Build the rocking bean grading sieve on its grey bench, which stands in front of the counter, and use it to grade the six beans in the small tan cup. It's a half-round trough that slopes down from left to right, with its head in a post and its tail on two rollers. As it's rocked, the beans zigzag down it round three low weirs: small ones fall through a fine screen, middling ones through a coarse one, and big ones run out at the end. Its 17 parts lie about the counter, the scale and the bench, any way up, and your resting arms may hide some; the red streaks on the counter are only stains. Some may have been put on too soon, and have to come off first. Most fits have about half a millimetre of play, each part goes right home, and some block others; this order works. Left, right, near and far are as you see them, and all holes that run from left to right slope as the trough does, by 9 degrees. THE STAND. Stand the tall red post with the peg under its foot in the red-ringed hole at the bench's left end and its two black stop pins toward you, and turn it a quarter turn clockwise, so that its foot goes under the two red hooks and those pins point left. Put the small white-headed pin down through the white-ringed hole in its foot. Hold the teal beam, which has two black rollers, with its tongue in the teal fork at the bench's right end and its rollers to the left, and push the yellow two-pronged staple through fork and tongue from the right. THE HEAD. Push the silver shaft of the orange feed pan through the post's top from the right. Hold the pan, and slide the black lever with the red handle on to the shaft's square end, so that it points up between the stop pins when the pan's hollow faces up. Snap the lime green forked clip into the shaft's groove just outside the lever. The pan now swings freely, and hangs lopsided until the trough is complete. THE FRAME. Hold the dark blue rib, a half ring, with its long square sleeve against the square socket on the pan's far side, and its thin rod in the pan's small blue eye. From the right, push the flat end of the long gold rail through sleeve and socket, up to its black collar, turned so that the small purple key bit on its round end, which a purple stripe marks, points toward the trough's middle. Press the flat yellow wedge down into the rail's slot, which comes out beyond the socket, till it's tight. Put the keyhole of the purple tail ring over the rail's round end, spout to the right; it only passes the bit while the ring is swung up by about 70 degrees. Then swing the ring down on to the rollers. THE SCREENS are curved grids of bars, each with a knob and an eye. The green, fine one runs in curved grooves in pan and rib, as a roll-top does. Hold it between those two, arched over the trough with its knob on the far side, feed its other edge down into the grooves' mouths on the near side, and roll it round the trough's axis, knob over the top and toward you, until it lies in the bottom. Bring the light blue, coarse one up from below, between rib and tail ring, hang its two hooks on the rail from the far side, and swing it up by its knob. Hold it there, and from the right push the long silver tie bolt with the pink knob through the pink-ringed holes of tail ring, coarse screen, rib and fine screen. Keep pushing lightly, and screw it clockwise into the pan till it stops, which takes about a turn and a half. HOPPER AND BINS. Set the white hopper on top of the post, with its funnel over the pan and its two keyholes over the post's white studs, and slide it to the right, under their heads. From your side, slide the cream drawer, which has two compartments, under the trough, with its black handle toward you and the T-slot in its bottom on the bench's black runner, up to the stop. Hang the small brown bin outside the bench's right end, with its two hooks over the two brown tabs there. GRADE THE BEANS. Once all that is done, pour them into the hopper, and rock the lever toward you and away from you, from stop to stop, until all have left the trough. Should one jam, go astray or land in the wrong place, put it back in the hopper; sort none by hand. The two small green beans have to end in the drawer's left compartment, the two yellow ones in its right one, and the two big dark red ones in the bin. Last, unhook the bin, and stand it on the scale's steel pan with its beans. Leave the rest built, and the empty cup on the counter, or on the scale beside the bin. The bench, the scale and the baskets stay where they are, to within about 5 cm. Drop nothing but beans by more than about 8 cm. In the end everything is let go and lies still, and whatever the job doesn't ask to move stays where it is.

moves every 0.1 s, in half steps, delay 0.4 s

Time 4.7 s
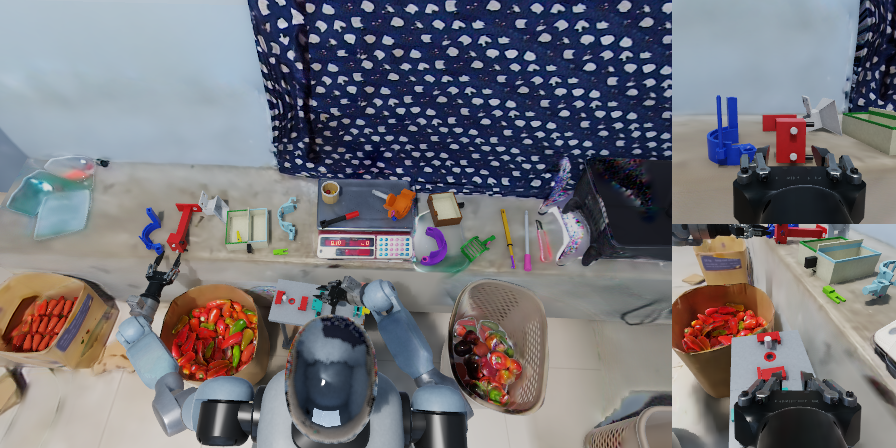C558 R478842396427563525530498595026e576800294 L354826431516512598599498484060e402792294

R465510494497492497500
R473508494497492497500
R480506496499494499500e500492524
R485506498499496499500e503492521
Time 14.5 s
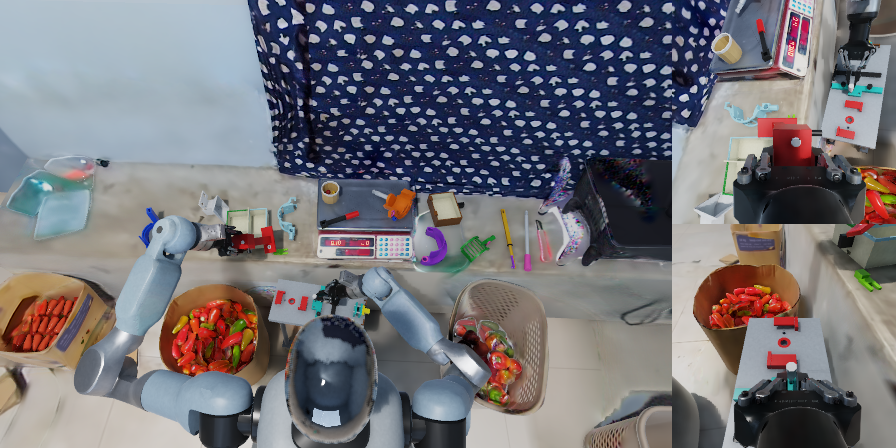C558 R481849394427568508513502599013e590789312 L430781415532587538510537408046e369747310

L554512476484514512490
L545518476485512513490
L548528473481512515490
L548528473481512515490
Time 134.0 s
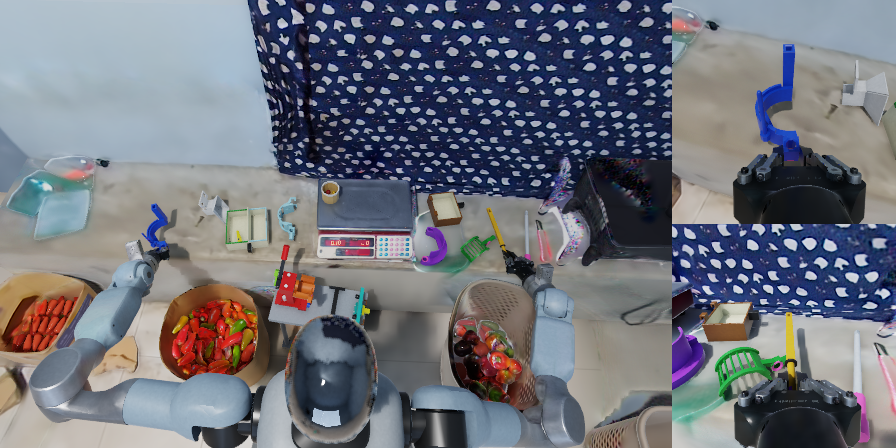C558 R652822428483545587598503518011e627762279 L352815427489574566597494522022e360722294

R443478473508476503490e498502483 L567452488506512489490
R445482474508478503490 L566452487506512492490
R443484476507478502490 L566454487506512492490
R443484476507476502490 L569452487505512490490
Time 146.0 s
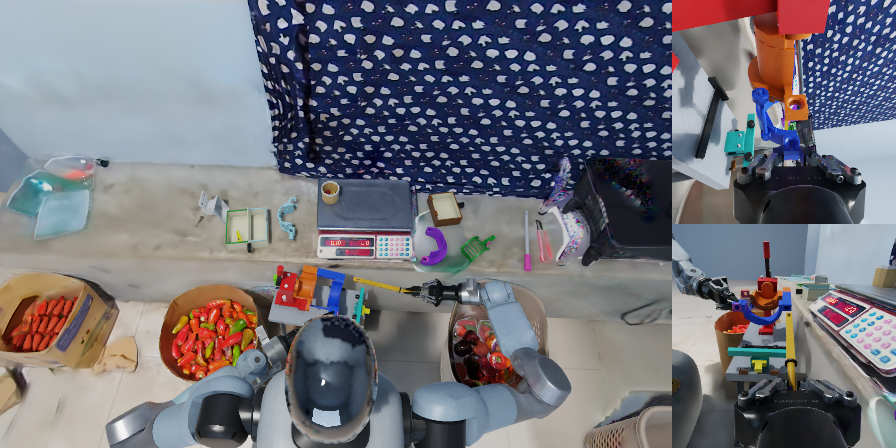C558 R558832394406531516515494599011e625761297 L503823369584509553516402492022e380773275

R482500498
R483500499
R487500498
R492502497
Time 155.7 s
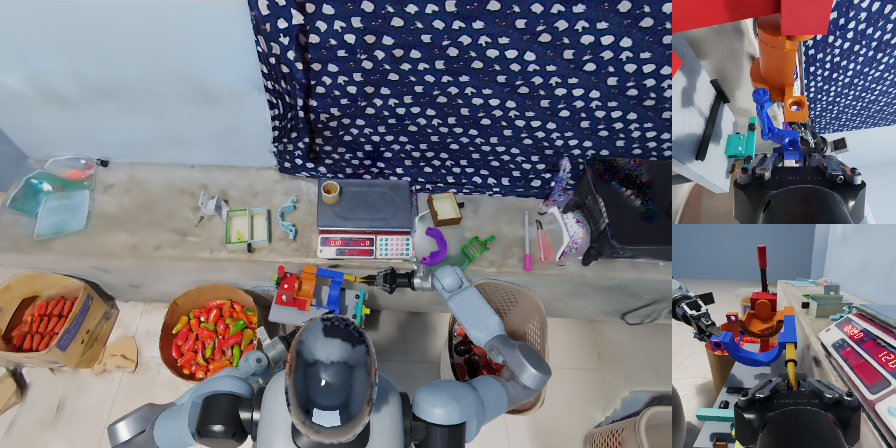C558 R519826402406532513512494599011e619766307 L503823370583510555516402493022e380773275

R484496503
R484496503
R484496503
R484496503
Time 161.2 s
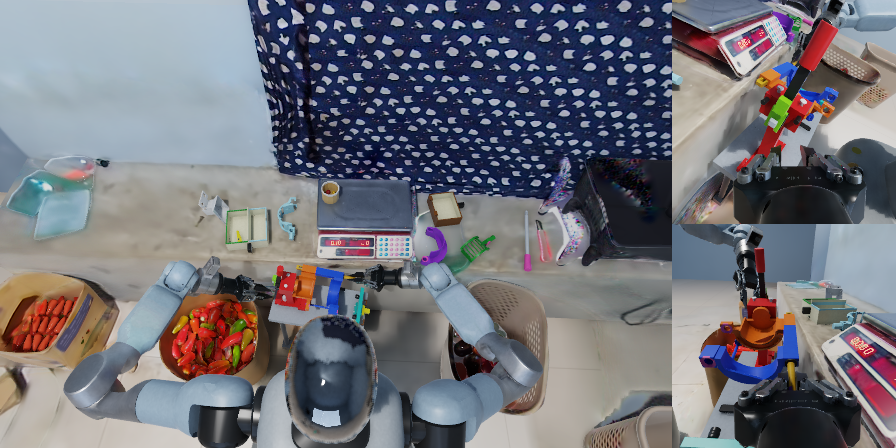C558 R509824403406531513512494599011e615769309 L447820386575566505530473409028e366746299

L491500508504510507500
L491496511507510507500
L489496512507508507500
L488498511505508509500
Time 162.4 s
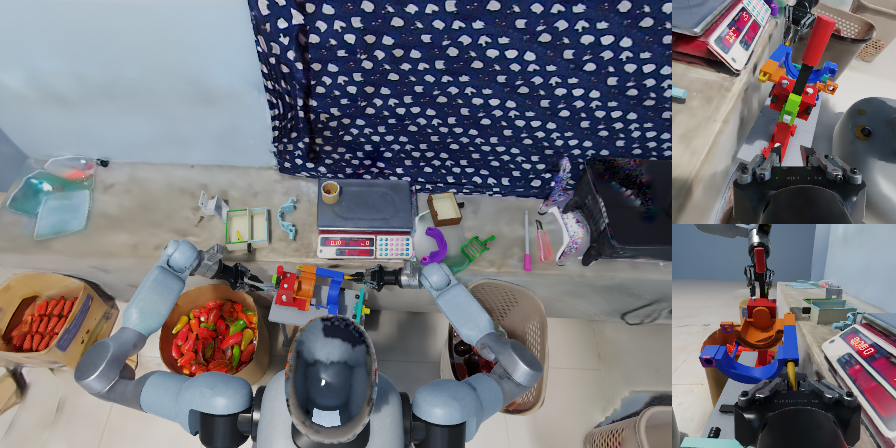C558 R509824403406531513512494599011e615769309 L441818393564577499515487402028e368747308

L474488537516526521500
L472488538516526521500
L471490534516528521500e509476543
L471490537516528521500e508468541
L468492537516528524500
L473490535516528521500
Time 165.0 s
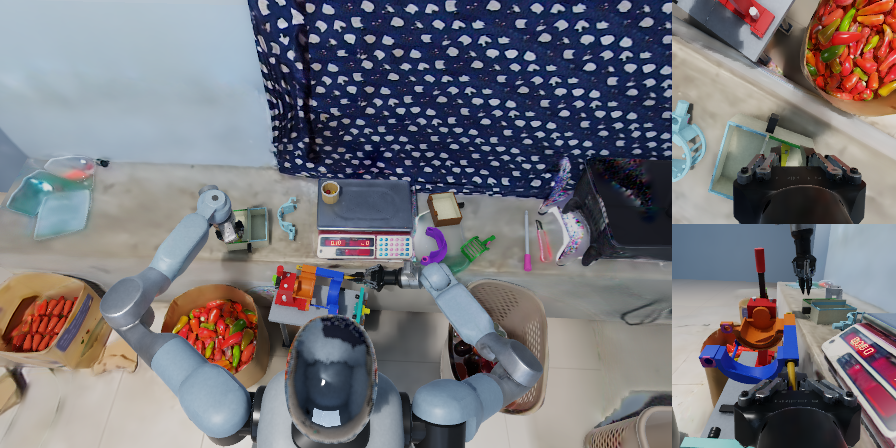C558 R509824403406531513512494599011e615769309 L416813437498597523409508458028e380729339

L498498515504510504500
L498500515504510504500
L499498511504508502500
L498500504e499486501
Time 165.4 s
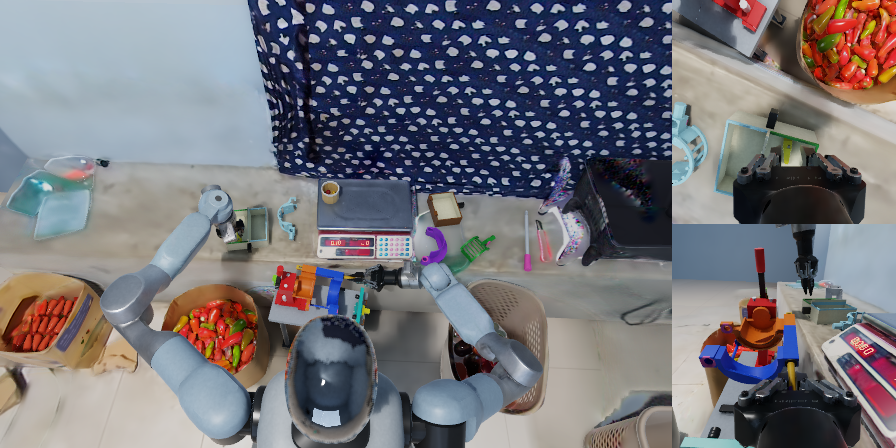C558 R509824403406531513512494599011e615769309 L416813440497596526406507466028e381727340

Le500486503
L496498501
hold
hold
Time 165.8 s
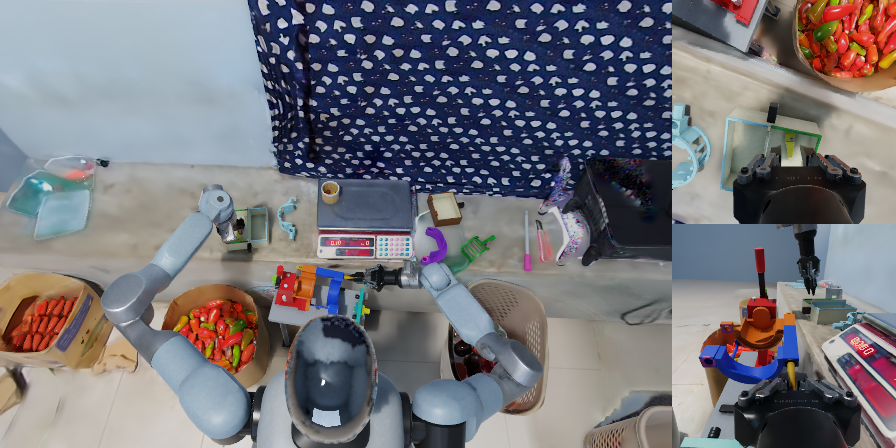C558 R509824403406531513512494599011e615769309 L416813443497596529404506472028e381726341

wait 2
L498522507500500503500
L498540513500502506500
L501538507
L498532504
L497530508e512494513
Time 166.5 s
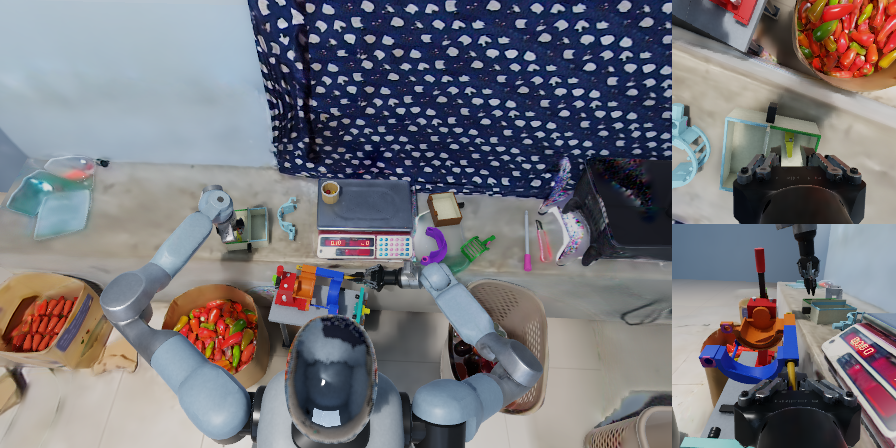C558 R509824403406531513512494599011e615769309 L415814443497596529404505472028e381725341

L500526503e512488513
L498516504
L498514507
L501516504
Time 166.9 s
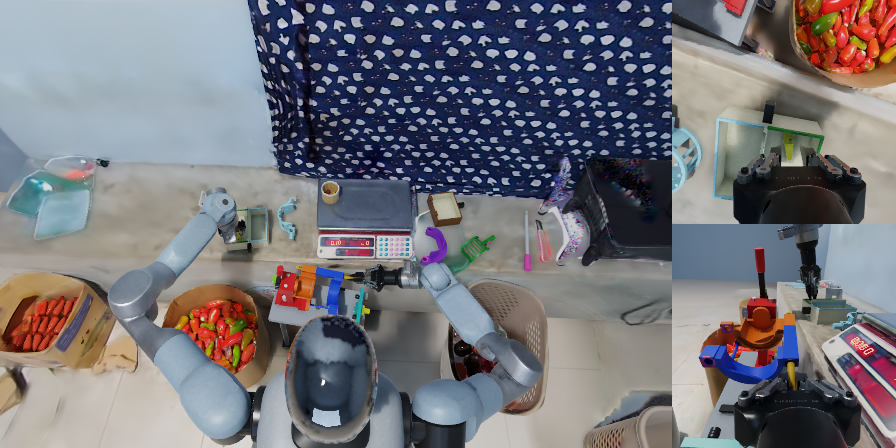C558 R509824403406531513512494599011e615769309 L415820445495596529404504473028e384727343

L500514500
L501512501e509486510
L503514503e511482512
L498512504
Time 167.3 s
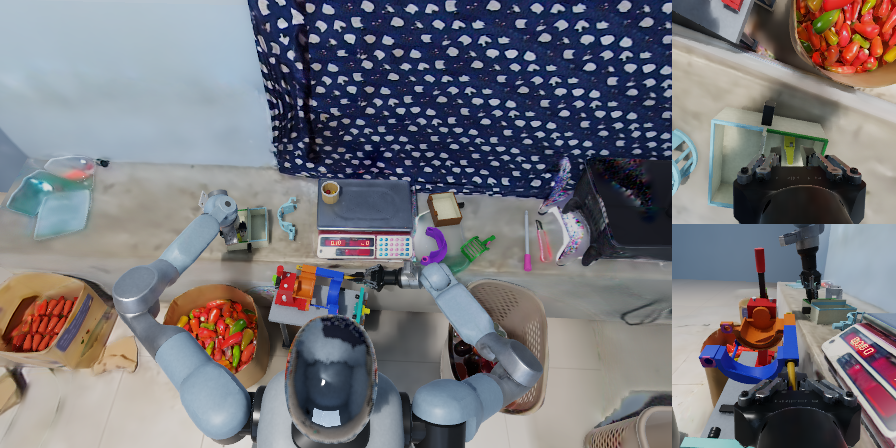C558 R509824403406531513512494599011e615769309 L414824446495596529404504473028e385726345

L498512504
L500508503
L501506499
L503502500499502501473
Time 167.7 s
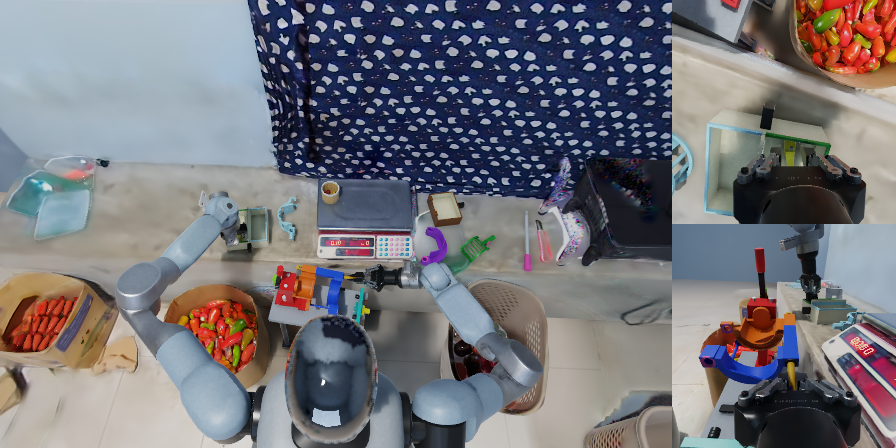C558 R509824403406531513512494599011e615769309 L414827446495596529404504473028e386724346

L503502500499502501473
L503502500500502500483
L501502499500500500486
L500502497500500500486
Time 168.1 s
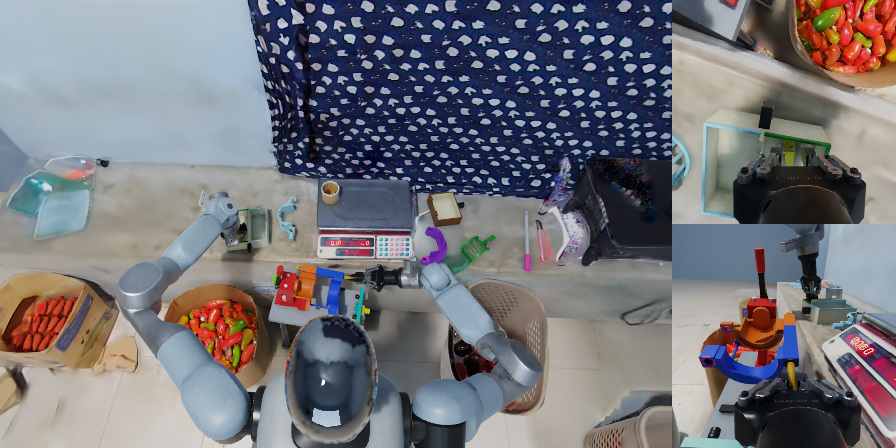C558 R509824403406531513512494599011e615769309 L414828447495596529404503473023e387724347

L500502497500500500486
hold
hold
hold
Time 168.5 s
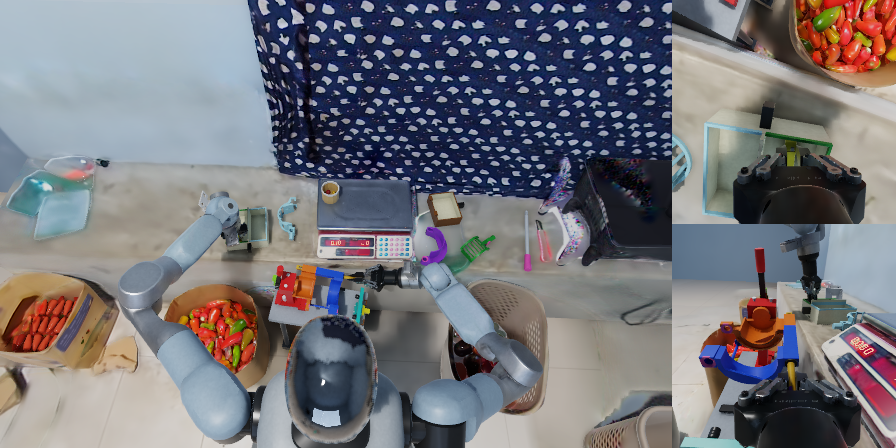C558 R509824403406531513512494599011e615769309 L414828447495596529404503473015e387724347

hold
L501468499
L501436499
L513414502500492492490
L524416494502484485490
L529434485501478480490
L535450479500476476490
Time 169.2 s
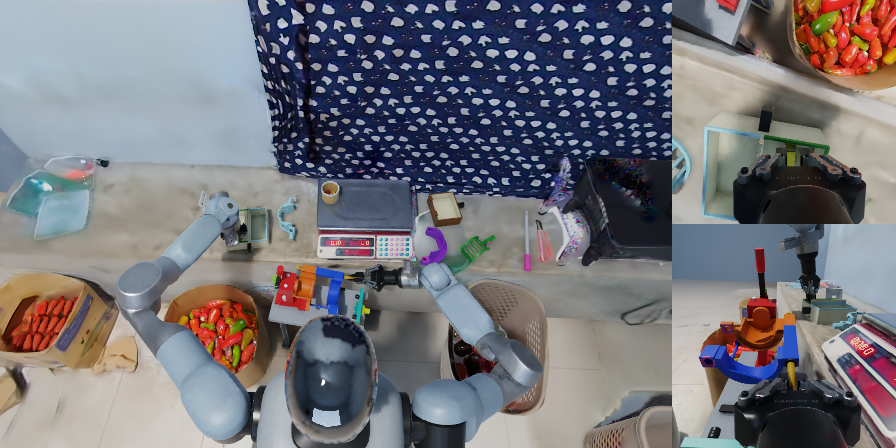C558 R509824403406531513512494599011e615769309 L414825445495596528404502473015e386723346

L538460479501474475490
L537462478501472475490
L537462475500474476490
L535462476500474476490
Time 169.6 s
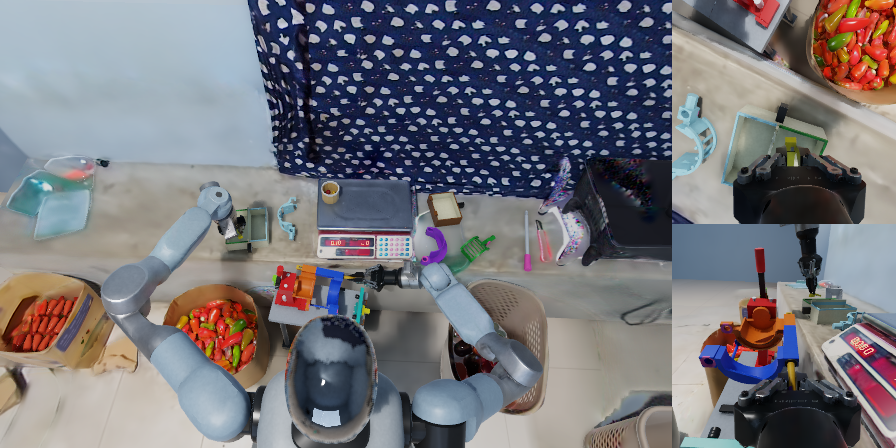C558 R509824403406531513512494599011e615769309 L419811442503596527409513460015e382719342

L537462478501474475490
L537462475500474473490
L538464474499474474490
L537466475500474476490
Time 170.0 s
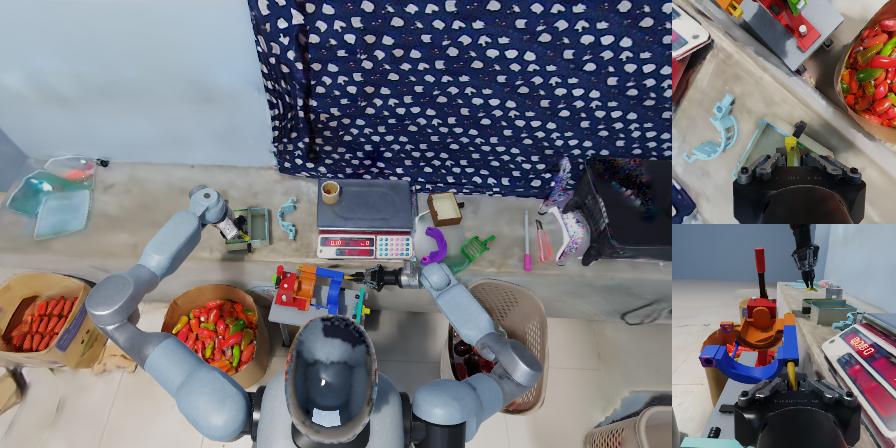C558 R509824403406531513512494599011e615769309 L425805437515595528423529442015e377718336

L540466475501474475490
L538468474501474475490
L538468474500474476490
L540468472499474474490
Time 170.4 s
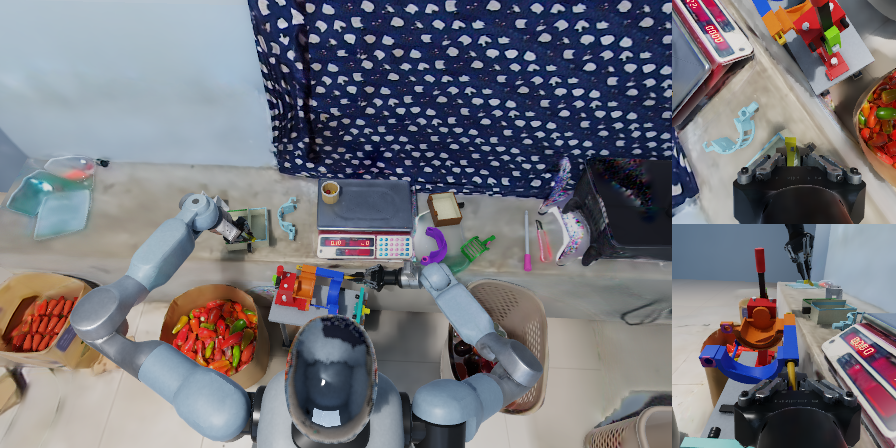C558 R509824403406531513512494599011e615769309 L432798431526591531443541428015e372718328

L540468472501474475490
L537470472501474475490
L540470470500476476490
L538470471500476476490
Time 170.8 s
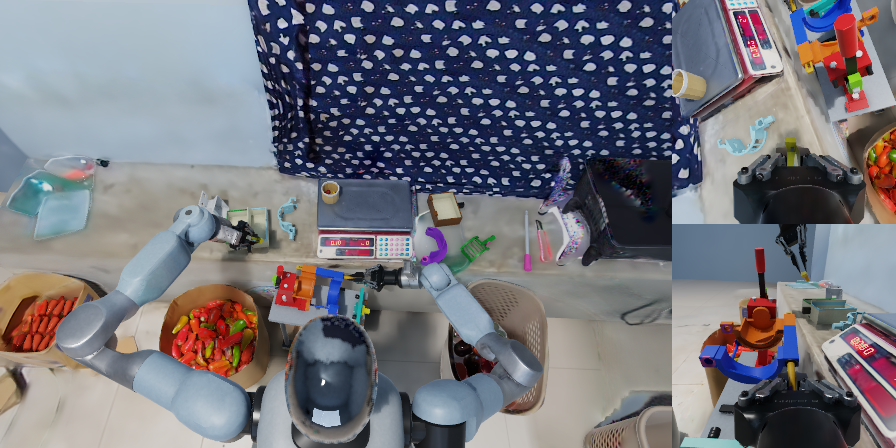C558 R509824403406531513512494599011e615769309 L439793426536586537468549419015e367719319

L540472472501474475490
L538474474501474475490
L543478473501476475490
L544480474503474476490
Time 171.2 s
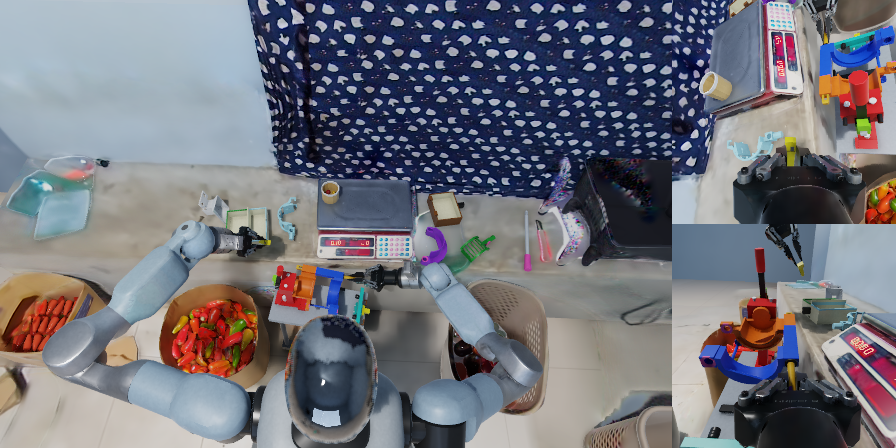C558 R509824403406531513512494599011e615769309 L446787420543578545494552415015e364719310

L545486473503474476490
L548488473501476475490
L548494476501476475490
L548496479503476476490
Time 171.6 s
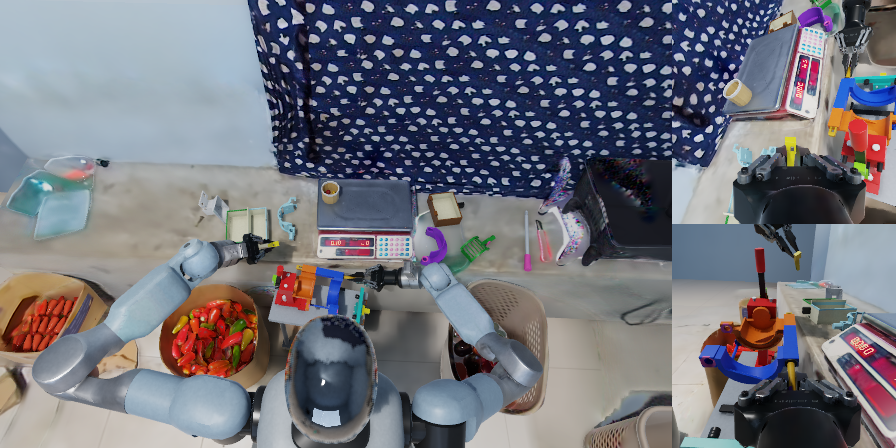C558 R509824403406531513512494599011e615769309 L453783415547569555522551417015e362720303

L551500476501476475490
L554500476501476475490
L557502476501476475490
L558504480501476475490
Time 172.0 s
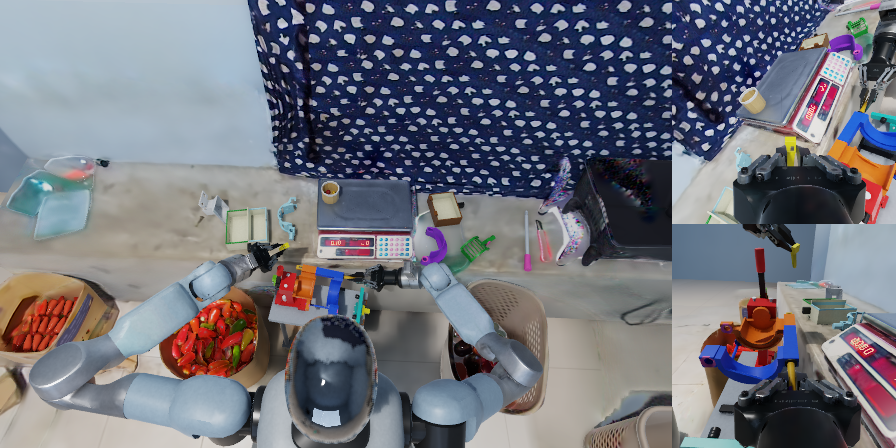C558 R509824403406531513512494599011e615769309 L462781411547559566548546425015e361721300

L558508480503476476490
L555508480503476476490e527566557
L552512480501476475490e535578557
L545512484501474475490
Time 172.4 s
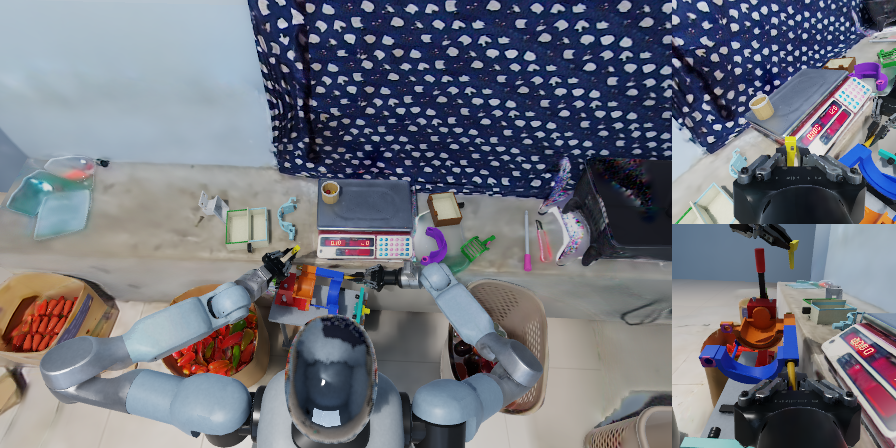C558 R509824403406531513512494599011e615769309 L471781408542549576569537438015e363724305

L536520486498472477490
L530524489497472479490
L501538499495468486490
L476552506492466491490
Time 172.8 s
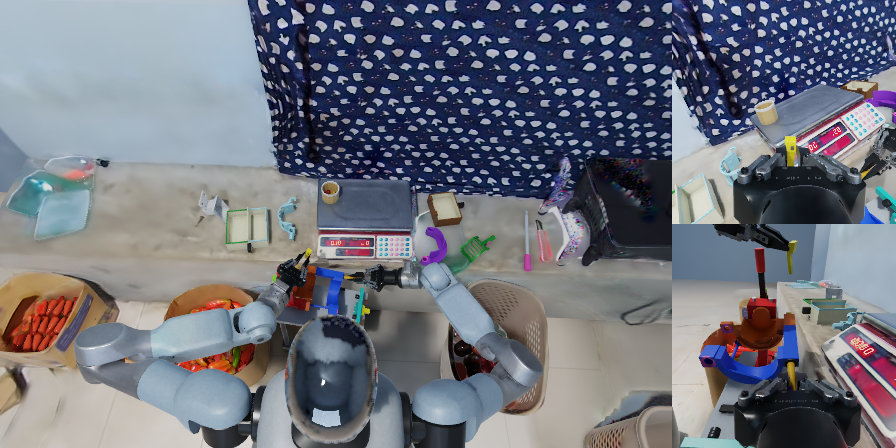C558 R509824403406531513512494599011e615769309 L480782405534540586586525455015e369737317

L465552512492474497490e524552494
L468540515493484501490e508534482
L467530517496488501490
L474522513496490501490
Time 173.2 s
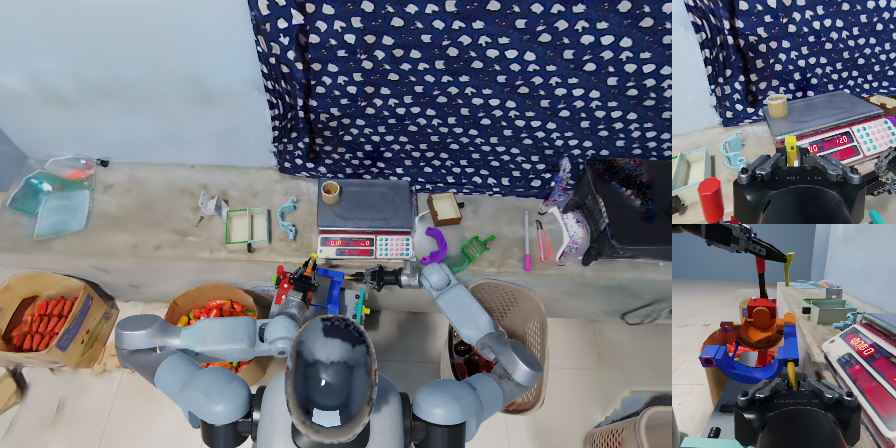C558 R509824403406531513512494599011e615769309 L483788403518538591596512476015e379752327

L480516510497492503490
L489512512e502516487
L495512512e501518483
L494514511
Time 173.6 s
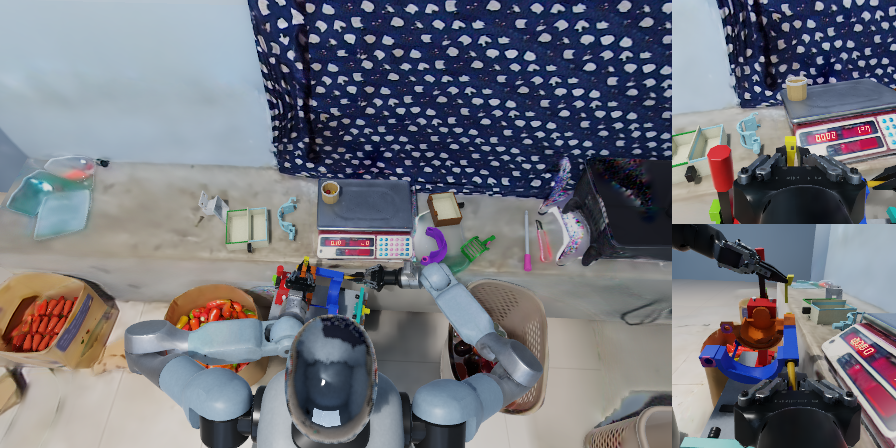C558 R509824403406531513512494599011e615769309 L477797405508543590598511486015e382758325

L494510511
L494510511
L492510512
L494508511e503514489
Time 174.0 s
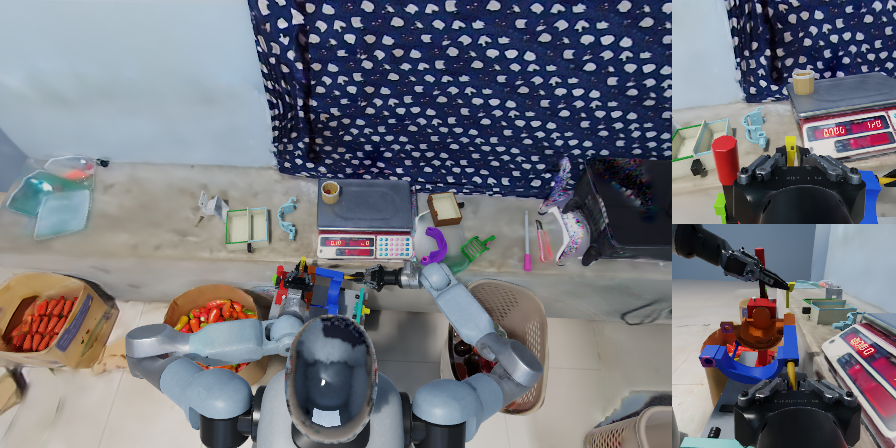C558 R509824403406531513512494599011e615769309 L475800406505544590599512488015e382760323

L495504507e503514489
L497500503
L501498504
L501496504
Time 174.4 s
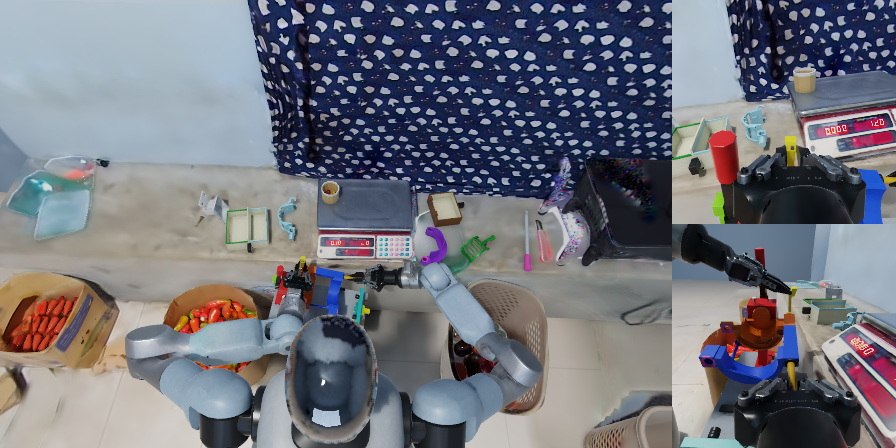C558 R509824403406531513512494599011e615769309 L474802408505544590599512488015e382761322

L501496504
L500498503
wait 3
L499498499501500504490
L496498496501502510490
L499500496500502506490
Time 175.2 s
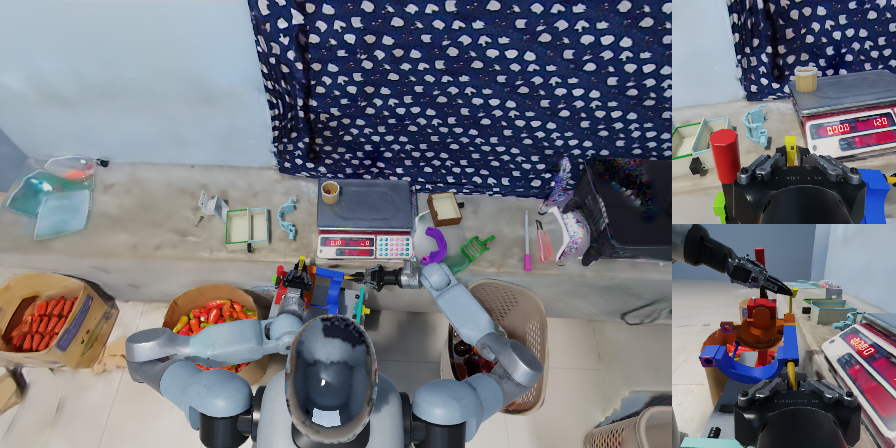C558 R509824403406531513512494599011e615769309 L473803408505544590599512489015e382762321

hold
hold
hold
L496504498
L496510498
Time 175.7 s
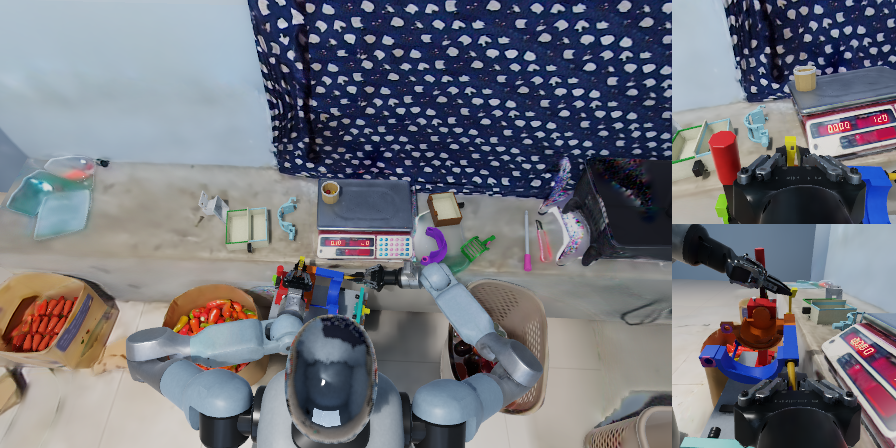C558 R509824403406531513512494599011e615769309 L473802408504544590598515488015e382762321

L496514498501502501490
L494518500
L494520500e501514483
L496518498e504518483
L494520500
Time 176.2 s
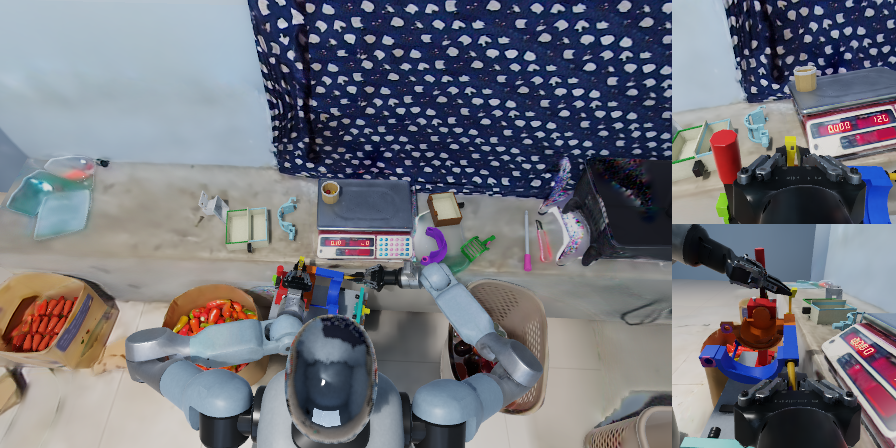C558 R509824403406531513512494599011e615769309 L473803408505543590598515487015e382762321

L496522501
L494522500
L492526500
L493532498
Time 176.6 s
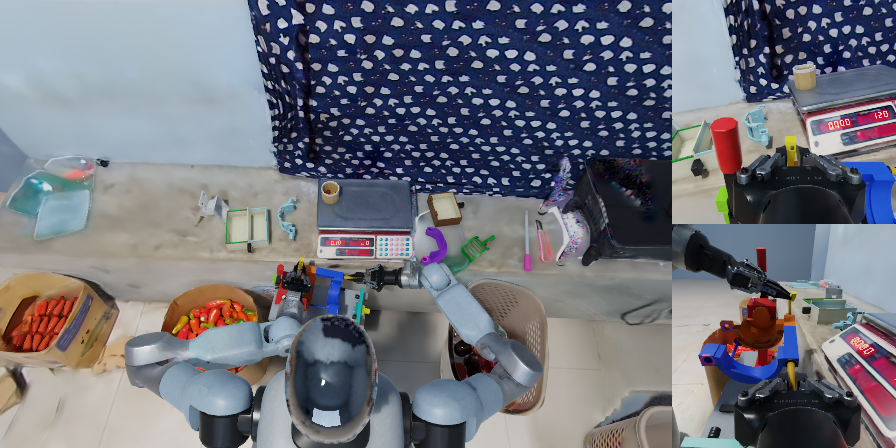C558 R509824403406531513512494599011e615769309 L473805408505542591598516487015e381763319

L492534497e505516485
L500500500500500500490
L500500500
hold
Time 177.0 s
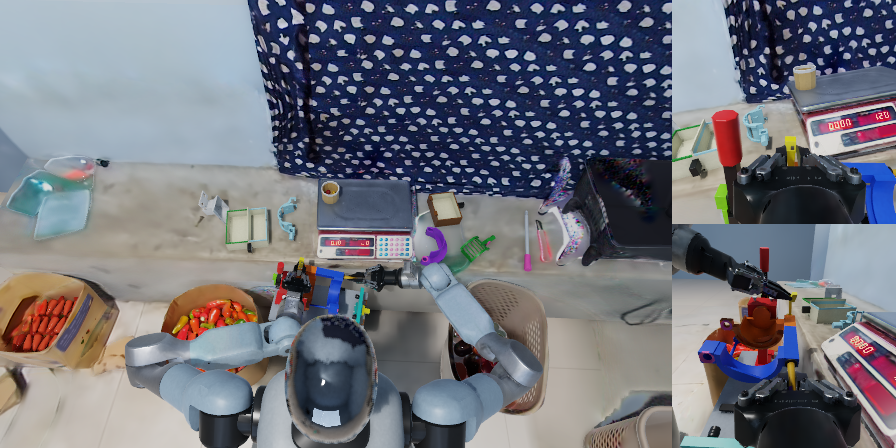C558 R509825403406532513512494599011e615769309 L473806409506541591598515487015e381764318

hold
hold
L499504501497500500490
L499504501493502501490
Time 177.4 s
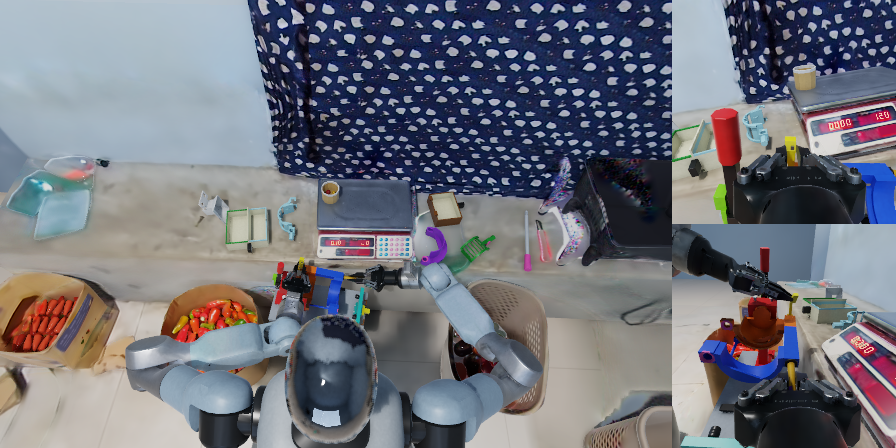C558 R509825403406531513512494599011e615769309 L473806409506540591598515487015e382765317

L497508500
L496514498
L496516498
L496522498
L495528497e504512486
L493530495e502514485
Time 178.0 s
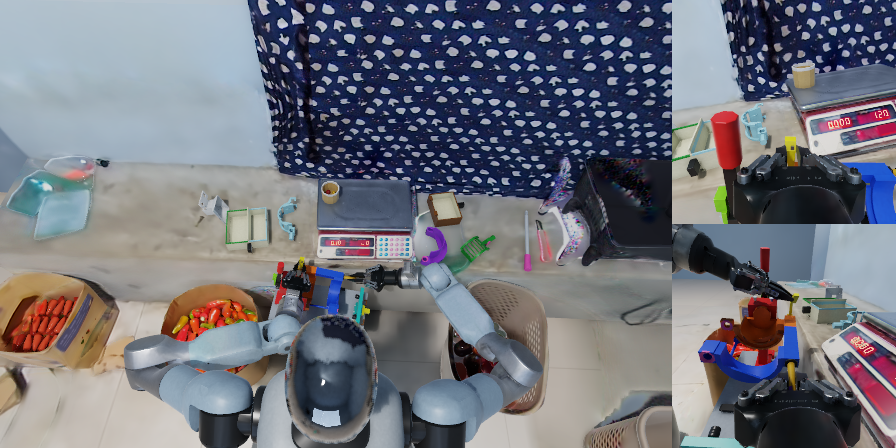C558 R509825403406531513512494599011e616769309 L473806409507543590598515486015e381765317

L492534494
L497518500
L499514499
L499514499
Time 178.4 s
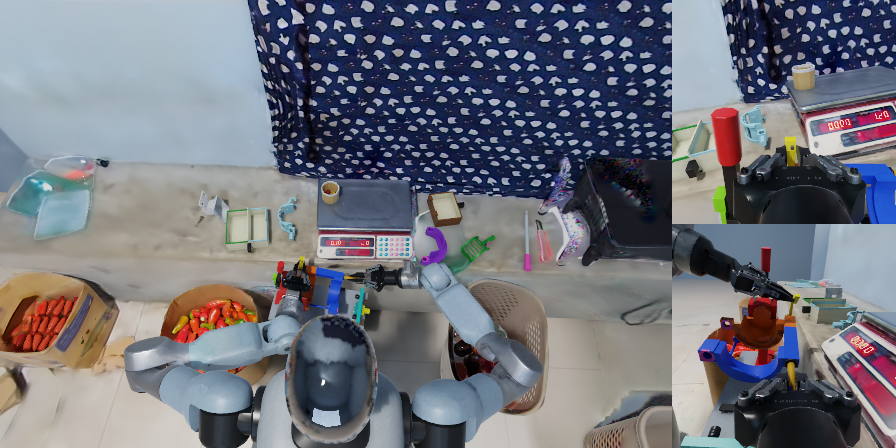C558 R509825403406531513512494599011e616769309 L472808409507542590598515486015e381765316

L499516499
L497514500
L497516500
L496520498
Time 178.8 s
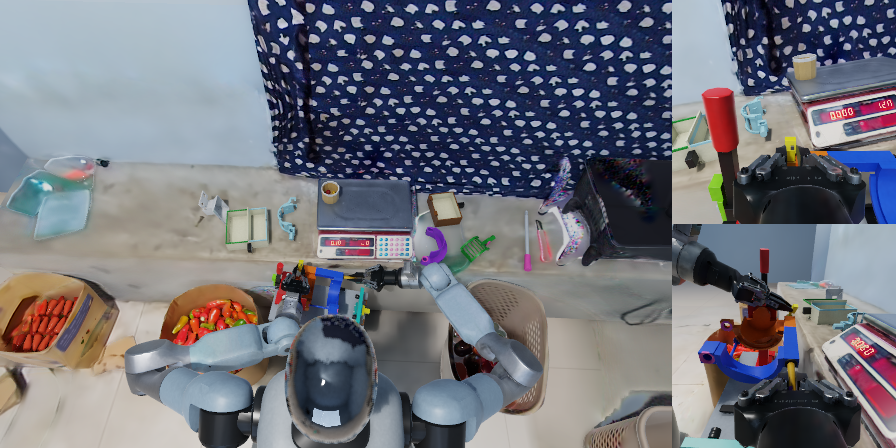C558 R509824403406531513512494599011e616769309 L471812409506543590598515486015e381766314

L495524497
L495522497
L493522495
L500500500500500500490
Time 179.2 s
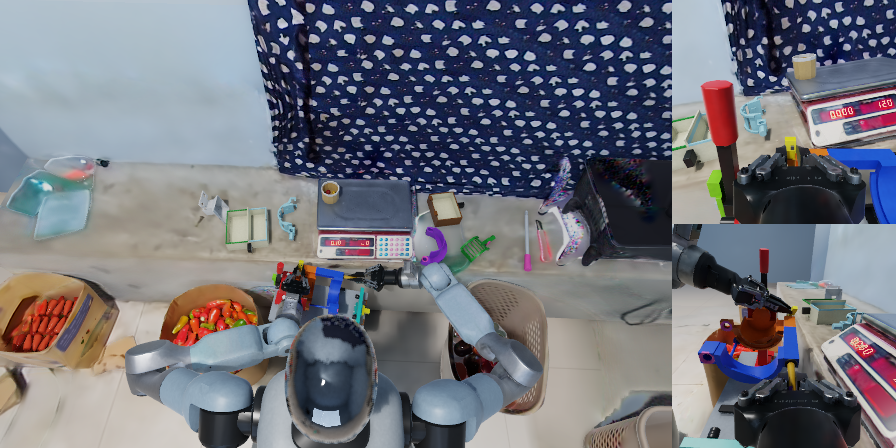C558 R509824404406531513512494599011e616769309 L472813409507542590598514486015e381767314

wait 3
L499502496
L497502494
L499506493
L497512494
L497516494
L496520493
L498520491
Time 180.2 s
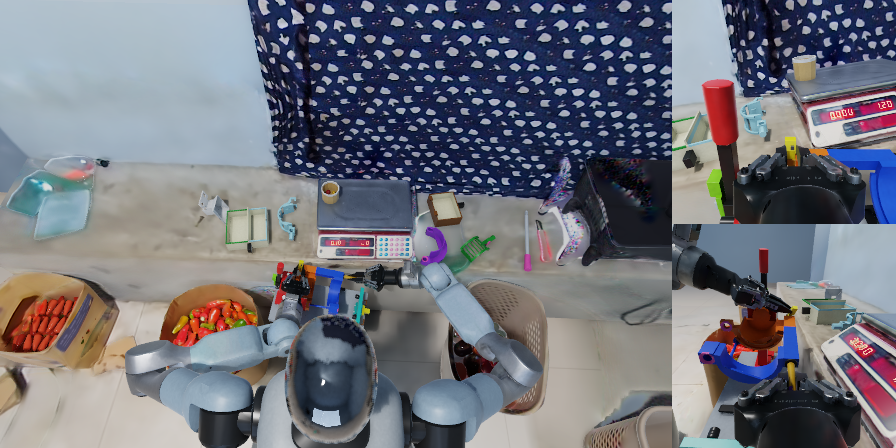C558 R509824404406531513512494599011e616769309 L472813409507541591598514486015e381767314

L498520491
L496520493
L496520493
L498520491
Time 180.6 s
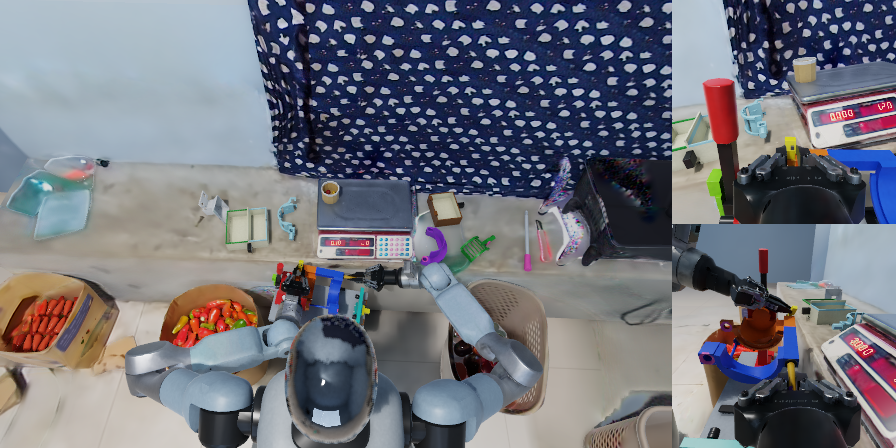C558 R509824404406531513512494599011e616769309 L472812409507540591598514486015e381767313

L498520491
L496520493
L496520493
R500498500 L496522493487500504490
R501496499 L496522493480498505490
R501492499 L496520493477496504490
R501490501 L498518491477498504490
R503486503 L498516491481498503490
R503482503 L496516493487498504490
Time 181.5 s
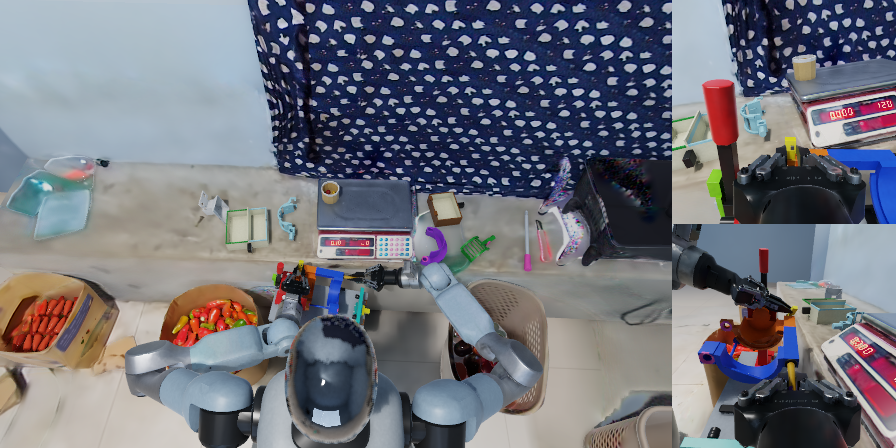C558 R509824403406531513512494599011e616769309 L472813409507543590598514486015e381767314

R503480506 L496518493491500502490
R503478506 L496518493e502510490
R503480506 L496518493e502510490
R503480506 L496518493
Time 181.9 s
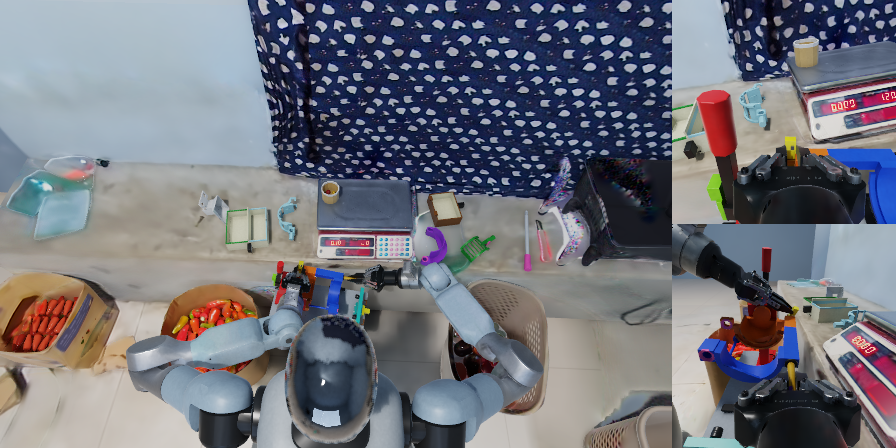C558 R509825403406532513512495599011e616768309 L472814409504554584598514486015e383767316

R502480509 L496516493
R502480509 L496518493
R501480507 L496518493
R501480507 L496518493
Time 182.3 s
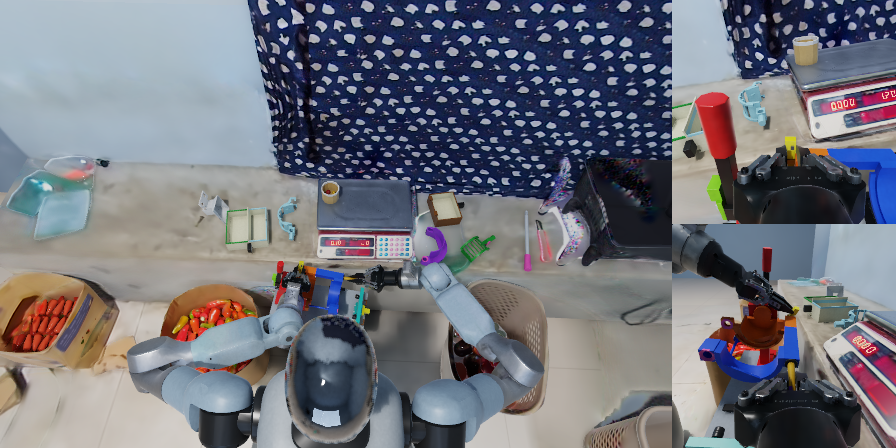C558 R509824402406533512512496599011e616768309 L472814409504555583598514486015e383768316

R502480509 L496518493
R502480509 L496518493
R503486506 L496514496
R501490504501500501490 L497510497499500501490
R501494504 L497506497
R503496503 L499504499
R503496503 L499506499500500500514
R503494503 L499506499500500500508
R501494501 L499506499499500501505
R501496501
R501496501
R501496501
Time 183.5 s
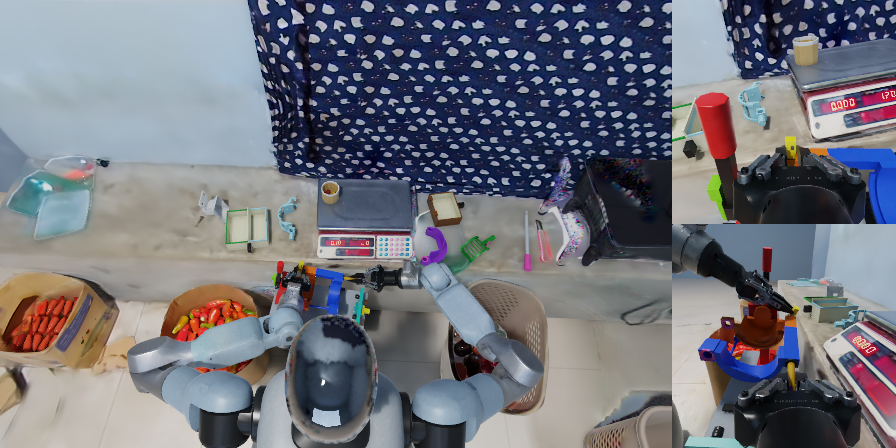C558 R509824402406532512512495599011e616768309 L472814409504555583598514485023e383768316

R501496501
R501496501
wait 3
L497482470
L493466442
L491460430500502497519
L487462434499502496519
L486466445499502499514e475488458
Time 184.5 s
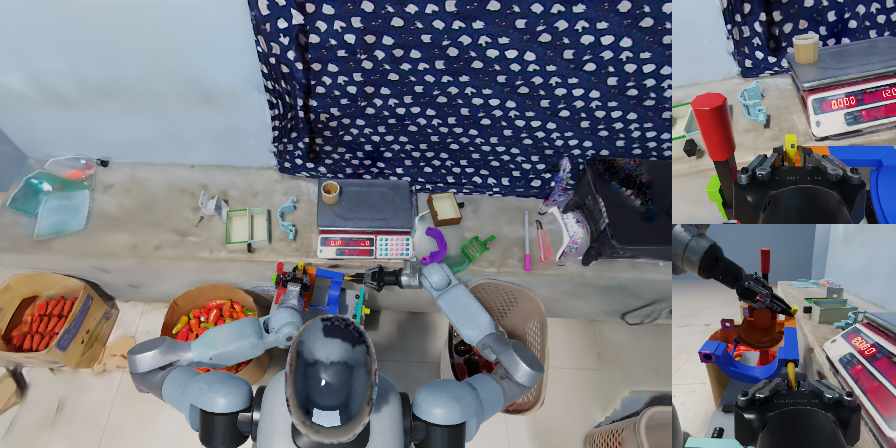C558 R509824403406532513512495599011e616768309 L471814408504555583598515486022e382767315

L479466449497508497500e459462448
L466466450496512496500
L460464455497512497500
L462466470496524498500
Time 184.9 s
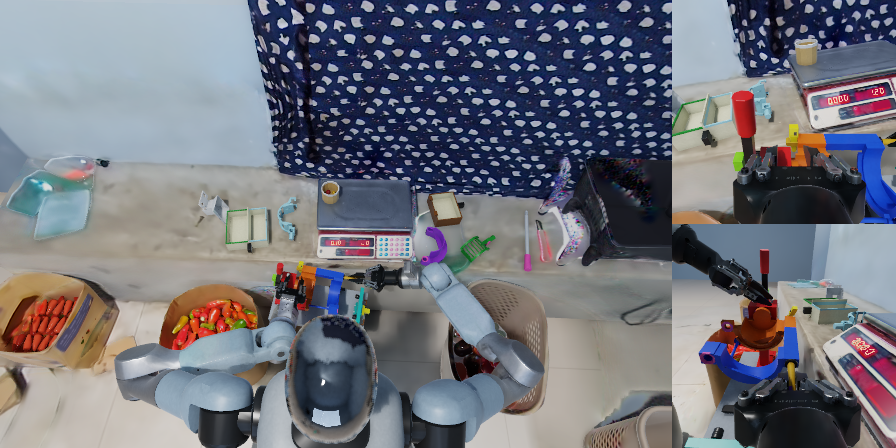C558 R509824403406532513512495599011e616768309 L468807396504556583598514485038e377762310

L456470483493534501500
L442468501496534504500
L449472509497536503500
L445478517497534503500
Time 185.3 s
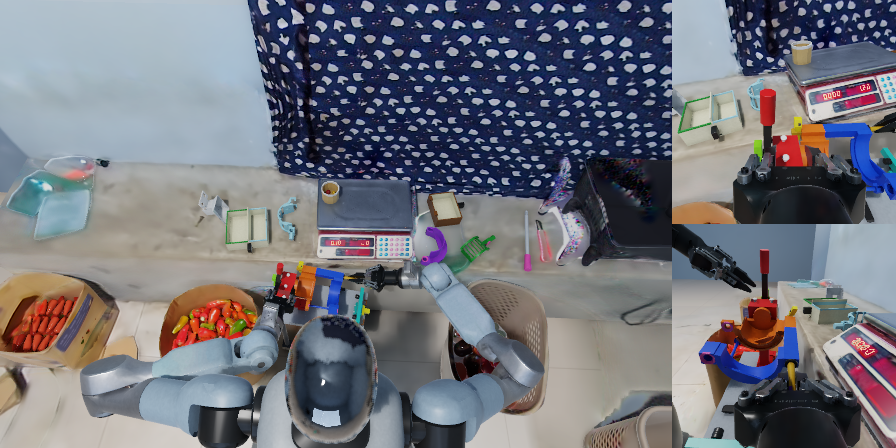C558 R509824403406532513512495599011e616768309 L462802386514559579596511475041e367745299

L442482520496534504500
L445482522496534504500
L443480524496534504500
L451478523496534504500
